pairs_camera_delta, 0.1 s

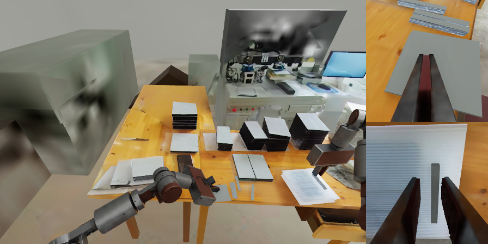R 606 228 783, -1 81 58, 100 -5 8, 18. L 147 297 768, 74 38 56, 31 55 -78, 0. Base. Camera 710, 0 -82 -58

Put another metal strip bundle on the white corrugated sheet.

R: position x=-16 y=-28 z=-27 rotation rx=-0.2 ry=+6.4 rz=+3.9 grip=+9 | L: position x=+0 y=+0 z=+0 | base forward=+0 left=+0 turn_left=+0.0
